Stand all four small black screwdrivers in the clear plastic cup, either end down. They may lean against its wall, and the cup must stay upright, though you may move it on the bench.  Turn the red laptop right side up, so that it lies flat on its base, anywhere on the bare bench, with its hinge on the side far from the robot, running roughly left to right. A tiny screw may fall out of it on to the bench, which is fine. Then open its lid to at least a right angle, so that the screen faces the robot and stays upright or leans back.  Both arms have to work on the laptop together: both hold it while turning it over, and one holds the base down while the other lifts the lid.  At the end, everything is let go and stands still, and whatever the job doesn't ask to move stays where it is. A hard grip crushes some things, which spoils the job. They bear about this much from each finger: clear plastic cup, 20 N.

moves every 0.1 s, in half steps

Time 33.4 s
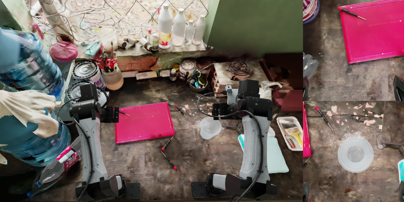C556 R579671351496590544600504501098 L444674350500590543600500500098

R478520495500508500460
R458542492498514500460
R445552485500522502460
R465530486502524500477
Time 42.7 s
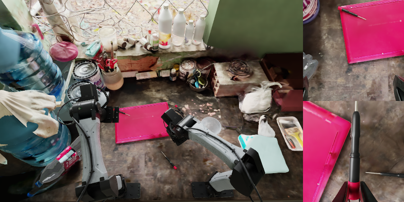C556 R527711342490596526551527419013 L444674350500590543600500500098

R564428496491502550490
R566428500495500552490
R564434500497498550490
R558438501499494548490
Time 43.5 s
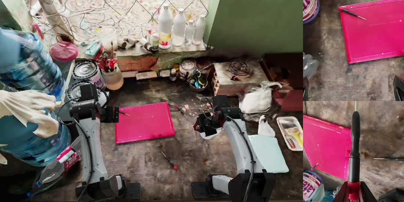C556 R553698346455586523523536409013 L444674350500590543600500500098

R539460512512492539490
R539462512512494539490
R543464515514496535490
R521466511517492525490
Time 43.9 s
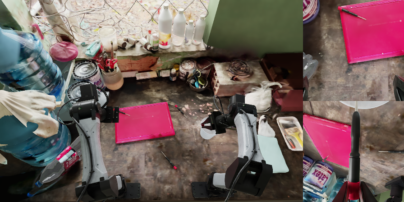C556 R562697348441578523513537408013 L444674350500590543600500500098

R517468511517492521490
R517470509515494521490
R523472509513498521490
R519474509513498517490
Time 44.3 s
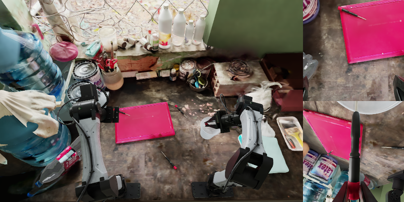C556 R566696350435572523509538408013 L444674350500590543600500500098

R514472507515498515490
R512474507513498513490
R512474507513500513490
R514476507511500511490
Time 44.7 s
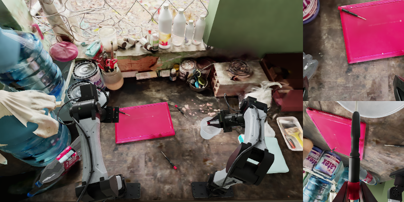C556 R569695351431568524507539408013 L444674350500590543600500500098

R514474505511500511490
R508476504512500509490
R502476504512500507490
R498476502512500505490
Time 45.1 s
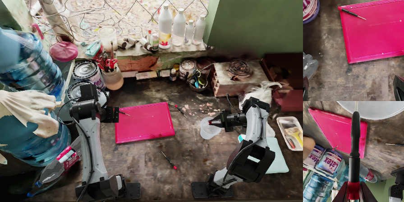C556 R570695351429566525505540408013 L444674350500590543600500500098

R498478502510500505490
R500478500510500505490
R500478500510500505490
R500482500510500503490
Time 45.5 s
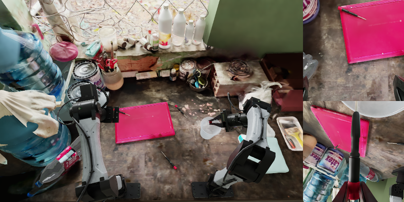C556 R571694351429565526505542409013 L444674350500590543600500500098

R498486500508500502490
R498490500
R498492498
R498494498
